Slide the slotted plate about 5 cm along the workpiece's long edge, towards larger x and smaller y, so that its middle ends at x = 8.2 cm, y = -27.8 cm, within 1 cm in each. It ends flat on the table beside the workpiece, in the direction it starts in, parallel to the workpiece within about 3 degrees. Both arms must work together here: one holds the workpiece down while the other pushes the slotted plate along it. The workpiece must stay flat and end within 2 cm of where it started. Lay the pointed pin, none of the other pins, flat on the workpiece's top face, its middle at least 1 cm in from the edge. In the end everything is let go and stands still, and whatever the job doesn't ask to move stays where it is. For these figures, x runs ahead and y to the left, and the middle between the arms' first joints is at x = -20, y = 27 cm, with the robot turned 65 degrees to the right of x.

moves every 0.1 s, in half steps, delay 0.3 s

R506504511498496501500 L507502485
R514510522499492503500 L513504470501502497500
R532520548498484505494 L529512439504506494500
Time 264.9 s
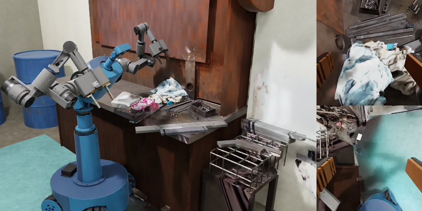C520 R441613572554582479426534442068 L513614806549583475425525438068

R544530569494478506494 L542520410504508492500
R547534577494476506494 L547524400506508492500
R550536580494474506495 L548526398506508492500
R550538580494472506494 L548528396506508492500
R549540578494474508495 L548528396505508490500
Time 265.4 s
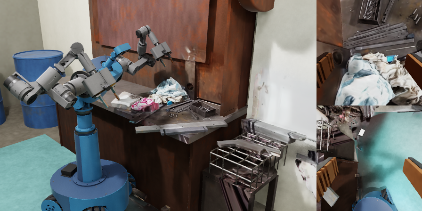C520 R450618586553583484434529430060 L523617788553581475425531442068

R549542578494474508494 L548532396505508490500
R549544578492472507495 L546532396506508492500
R547546577492474507494 L546536396506508492500
R547546577494474508494 L546538396506508492500
R547548577494474508494 L546540396506510492500
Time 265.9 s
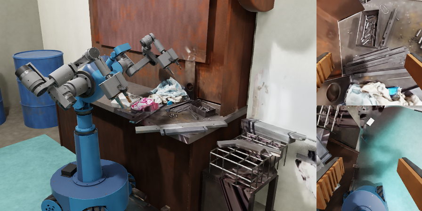C520 R464629608551586492453520414051 L536625760559577475425541448068

R547552577494474506495 L545542399506508492500
R546554575494472506494 L543546400506508492500
R543556574493474509495 L542548398506510492500
R543560572493474509494 L543552400506508492500
R543562572494472506495 L541554402506508492500
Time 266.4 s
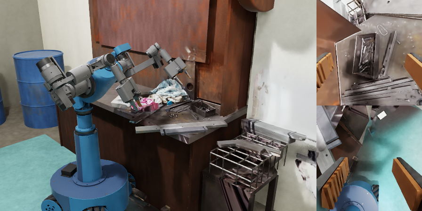C520 R477642628546589499474512404039 L550636733564573474425549456068

R539564569494474508494 L540560405506508492500
R539566567494474508494 L538564406506508492500
R538570565494474508494 L535566409506508492500
R535574562494474508495 L534570411504508492500
R527566552496478506495 L528566424504506492500
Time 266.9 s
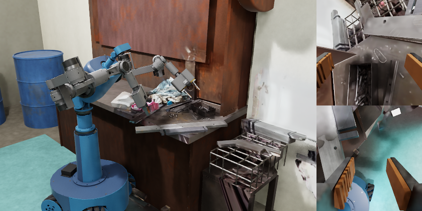C520 R489658647540592503498504400029 L563651708568568473427558463068

R522558543496482506500 L521558439504506492500
R514540527497488503500 L513540459503504497500
R508524516499494503500 L506524475500502500500
R504512505 L502510487
R498504501 L498502494
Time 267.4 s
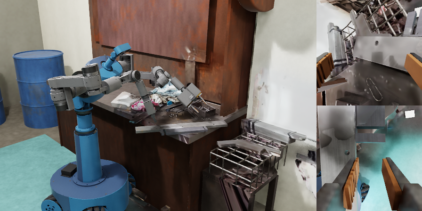C520 R496673660534594506517500401021 L571667691571565472429564469068

hold
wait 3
R501508497 L501510496
R501514497 L500522494
R501526496 L496540489
R502534493 L495554485
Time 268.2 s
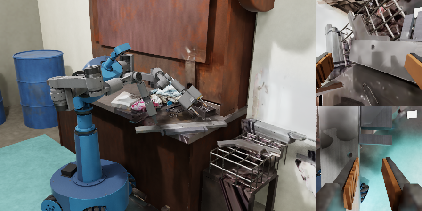C520 R497675660533594506518500402021 L571668689571564472430564469068

R502538493 L492546488
R502538493 L487536492
R502538495 L488522496
R505538496 L490512497
R506532498 L491510499
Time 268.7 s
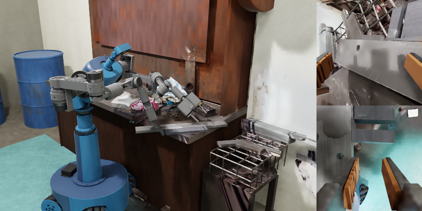C520 R498684659533594506518500402021 L569680686571564472430564469068

R506526500 L489510500
R504516501 L489508498
R502510499 L491508499
R504504501 L491510499
R505500502 L489510500
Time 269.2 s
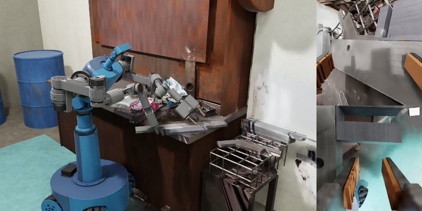C520 R499691658533594506518500402021 L567682685571564471430564469068

R512500504 L491508499
R517500505 L494506502
R521500505 L496506501
R526500508 L496508499
R524500508 L496506499
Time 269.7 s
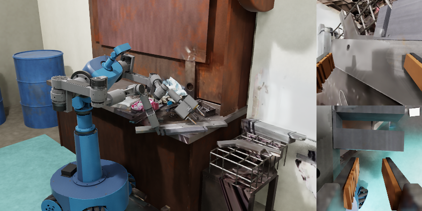C520 R501692659533594506518500402021 L566682685572563471431565469067

R524500508 L496506499
R526500508 L496506501
R526500508 L496506501
R522500509 L496506501
R520500508 L497506499
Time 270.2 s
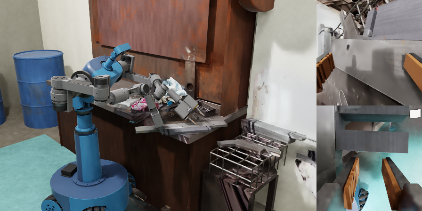C520 R508692660533594506518500402021 L566682685572563471431565469067

R513500506 L500502500
R508498504 L501496502
R504500501
hold
hold
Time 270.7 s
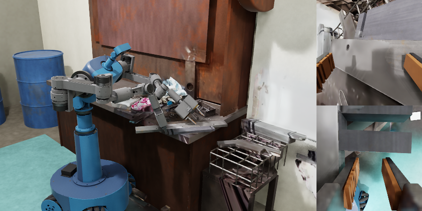C520 R513692662533594506518500402021 L566682685571564471430564469067

hold
R487496498 L495492504
R475494496 L490484508
R453474487 L475474524494484506500
R433452484 L457464539488468515500
R432438482 L449470546487460517493
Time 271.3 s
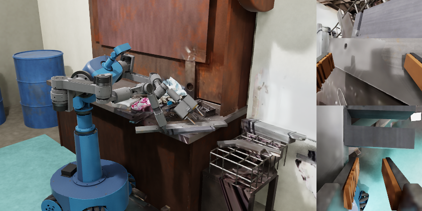C520 R510691662533594506518500402021 L564681686571565471429564470068

R434430483 L444478550486454520493
R435428485 L440484551484454521490
R434428483 L439488549484454521492
R443440484 L442494551484454521490
R451450488 L440496551484454521492
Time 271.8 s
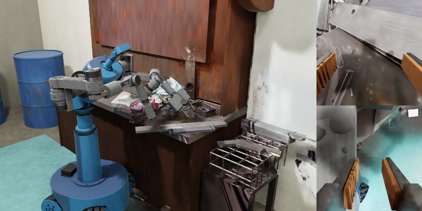C520 R492675659533594506518500402021 L549675698566574488439544434056

R468466492 L440500551483454523490
R481480494 L440502551483454523491
R490492497 L440506553484454521490
L440508551484454521492
L442510551484454521490
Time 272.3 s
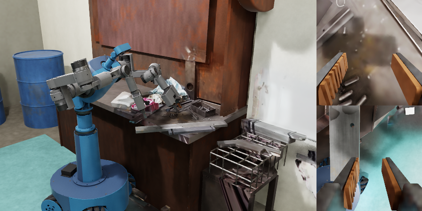C520 R480663656533594506519500402021 L532674713550587502470520407040

L442514551484454521491
L450516544486460520500
L460518536487468517500
L474514522491478510500
L488508513496488506500
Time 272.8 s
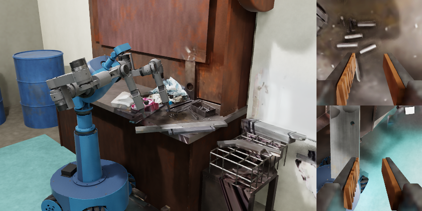C520 R480663656534594506518500402021 L516678726530595506511503401026

L495504504499494503500
L500500500
hold
hold
hold
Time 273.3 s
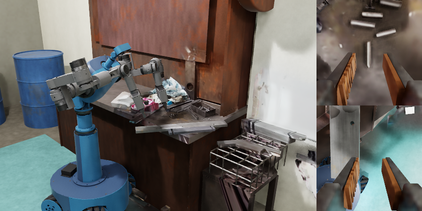C520 R480663656534594506518500402021 L512680730524597505522500402025

L500508500
L498516501
L498530501
L498540501
L498536501
L497532499
L498526501
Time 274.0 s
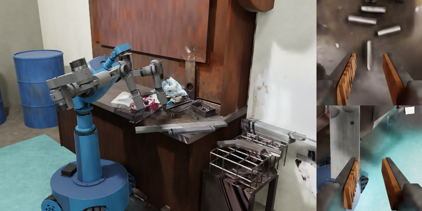C520 R480663656534594506518500402021 L512686730524597505522500402025

L500520500
L500512500
L500506500
L502502499500500500475
L500502500500500500475
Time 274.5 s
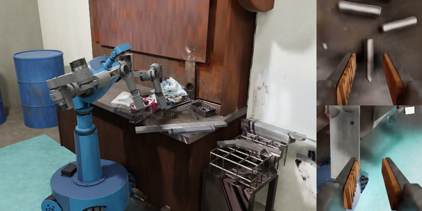C520 R480663656534594506518500402021 L512692730524597505522500402025

L500500500500500500493
L500500500500500500493
L500500500500500500493
hold
hold
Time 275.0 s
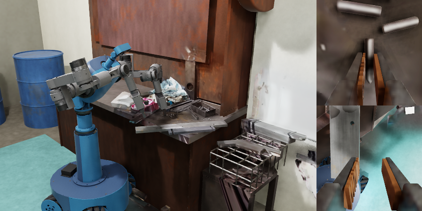C520 R480663656534594506518500402021 L512693730524597505522500402008

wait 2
L501488496
L503474490
L512462462499524498493
L519454434499548498493
L523466417497558499493
L526478408497564499493
L526488406499564498493
L523494405499564498493
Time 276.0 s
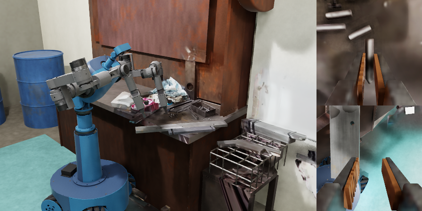C520 R480663656534594506518500402021 L516684717525597497491499400008

L524502406499562498493
L524510406497562499493
L518516421497546499493
L514520433499530498493
L511520447500516500493
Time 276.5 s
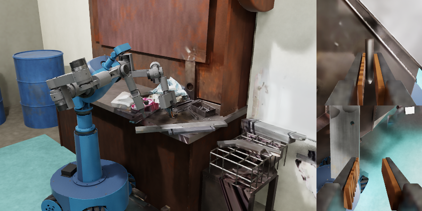C520 R480663656534594506518500402021 L523683691520596482432500426008

L507520461
L504516475
L499512485
L500506494
hold
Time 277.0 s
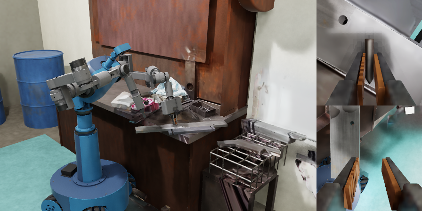C520 R480663656534594506518500402021 L526688679518596479423500436008

hold
hold
L500500500500500500517
L500500500500500500517
L500498500500500500505
hold
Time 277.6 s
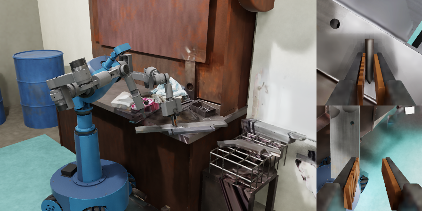C520 R480663656533594506518500402021 L526689678517596479423500436019

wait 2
L498488501
L499476503
L492448513
L485424524
L482426538
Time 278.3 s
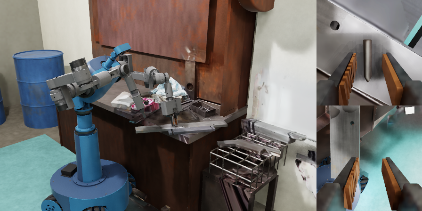C520 R480663656533594506518500402021 L526686678517596478423500436024

L474432547
L482452538
L489474523
L495488510
L501496504
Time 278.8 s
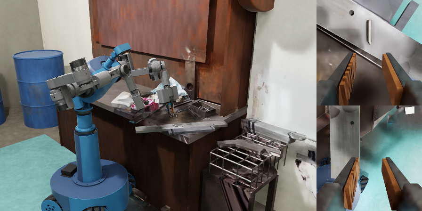C520 R480663656533594506518500402021 L520669687518596478423500436024

hold
hold
hold
hold
hold
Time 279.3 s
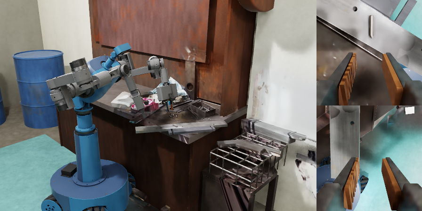C520 R480663656533594506518500402021 L519667688517596478423500436024

hold
hold
hold
hold
hold
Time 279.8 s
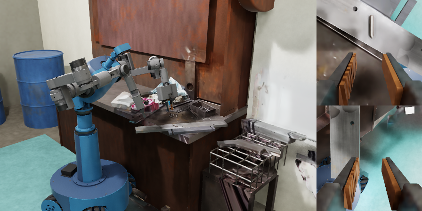C520 R480663656533594506518500402021 L519667688517596478423500436024

hold
hold
hold
hold
hold
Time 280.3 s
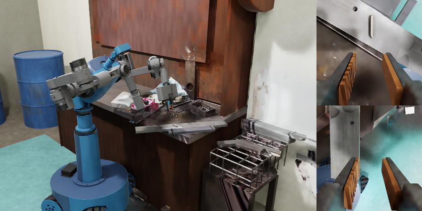C520 R480663656533594506518500402021 L519667688517596478423500436024

done
